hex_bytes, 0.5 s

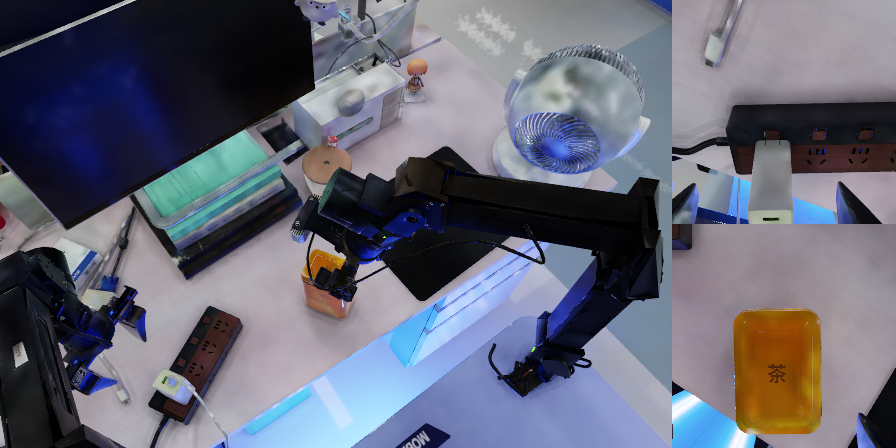R 6 677 344, -35 93 13, 39 2 92, 86. L -319 734 206, 18 98 -8, 40 -1 92, 62. Camera 858, 0 85 52, 100 0 0

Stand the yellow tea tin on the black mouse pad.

7F780D7F97FD8027E40008027FE7FF7FF7F98004B8
